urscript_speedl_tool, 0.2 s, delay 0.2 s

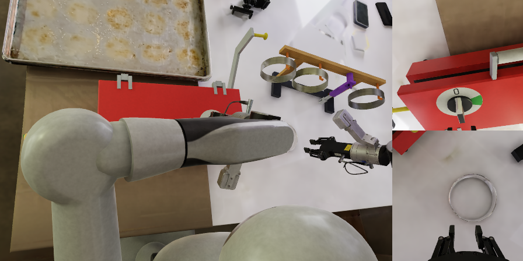R 630 728 240, -34 88 33, 68 -1 74, 34. L 278 669 285, 3 88 47, -100 0 8, 30. Camera 864, 28 91 32, 96 -29 0

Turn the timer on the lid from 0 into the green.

speedl(in_tool([0.000, 0.000, 0.000, 0.00, 0.00, 0.00]), a=5) # right
rq_move(129) # right
speedl(in_tool([0.016, 0.003, 0.037, -0.01, -0.01, 0.00]), a=5) # left
rq_move(146) # left
